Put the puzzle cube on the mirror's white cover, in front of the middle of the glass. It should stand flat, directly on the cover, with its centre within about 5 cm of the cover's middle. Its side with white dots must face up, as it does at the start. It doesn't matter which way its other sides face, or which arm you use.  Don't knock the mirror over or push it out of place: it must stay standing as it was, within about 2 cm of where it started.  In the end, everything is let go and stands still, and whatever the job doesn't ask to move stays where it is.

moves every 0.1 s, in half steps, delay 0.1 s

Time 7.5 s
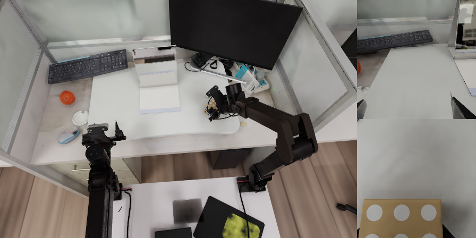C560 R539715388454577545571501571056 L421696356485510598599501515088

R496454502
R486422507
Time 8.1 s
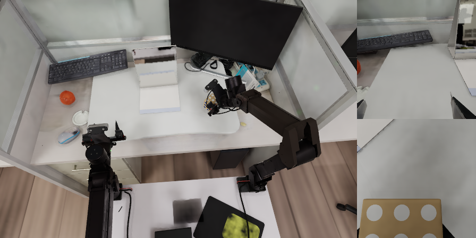C560 R537705388454577544571501571056 L421696356485510598599501515088

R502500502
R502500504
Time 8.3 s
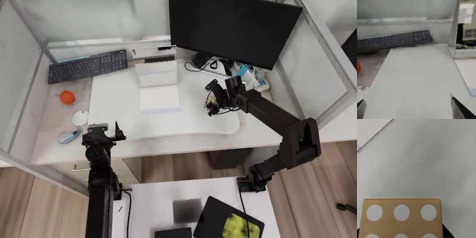C560 R537705388455577544571501571056 L421696356485510598599501515088

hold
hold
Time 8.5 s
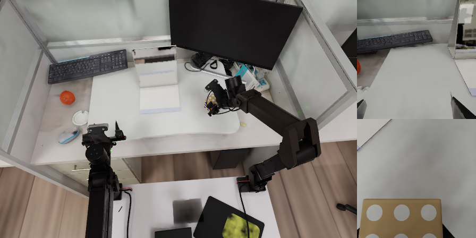C560 R537705389455578544571501570056 L421696356485510598599501515088

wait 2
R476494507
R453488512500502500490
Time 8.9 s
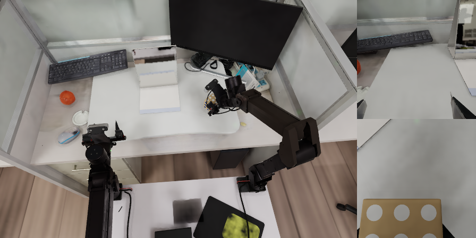C560 R536705389456578544571501570056 L421696356485510598599501515088

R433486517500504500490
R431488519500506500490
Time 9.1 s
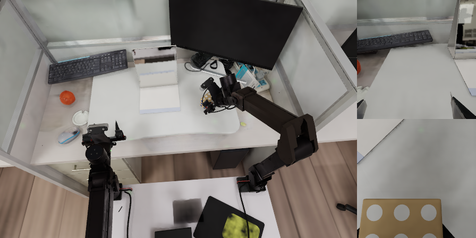C560 R529703391456578545571501570056 L421696356485510598599501515088

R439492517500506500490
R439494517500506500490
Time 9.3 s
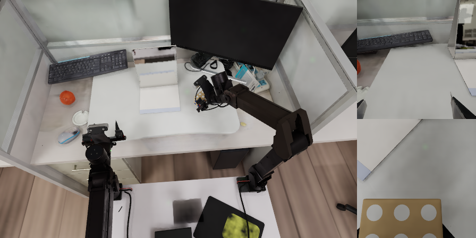C560 R522703392456578545572501569056 L421696356485510598599501515088

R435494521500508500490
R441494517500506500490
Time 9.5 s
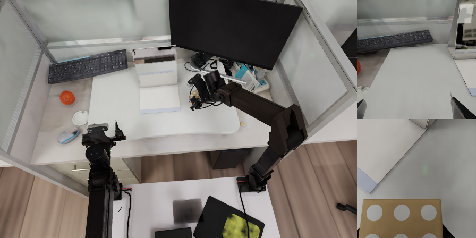C560 R516702395457578546573501568056 L421696356485510598599501515088

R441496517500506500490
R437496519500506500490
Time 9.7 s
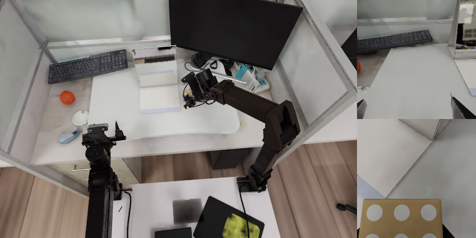C560 R510702396457578546574501567056 L421696356485510598599501515088

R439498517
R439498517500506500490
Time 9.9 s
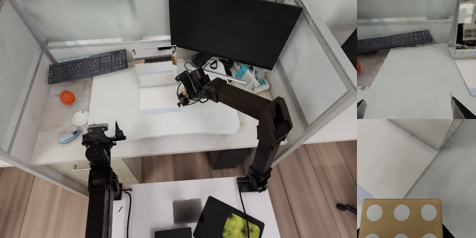C560 R503702398458578546575501567056 L421696356485510598599501515088

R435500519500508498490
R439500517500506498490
